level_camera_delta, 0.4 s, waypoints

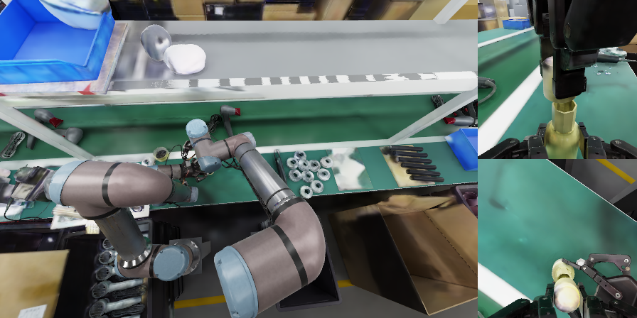R -130 824 351, 0 100 -1, -77 0 -64, 30. L -128 907 345, 82 50 28, 33 0 -95, 40. Camera 973, 4 91 41, 100 -4 0

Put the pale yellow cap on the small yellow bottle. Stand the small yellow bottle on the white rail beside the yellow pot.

R505512496500500500470 L500500500500500500461
